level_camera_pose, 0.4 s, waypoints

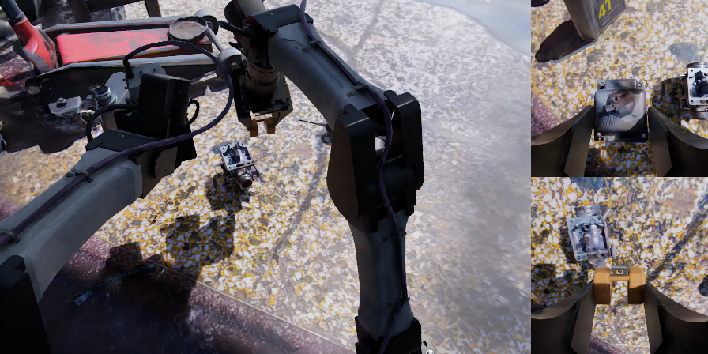R -8 562 600, -9 90 43, 97 -1 22, 46. L -186 546 514, -29 53 80, 94 2 33, 56. Camera 750, 0 77 63, 100 0 0
R498640400491590543597499522046 L454636378471553580594502533056

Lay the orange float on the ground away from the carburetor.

R511645400492589545598499519039 L454637378471553579594502534014
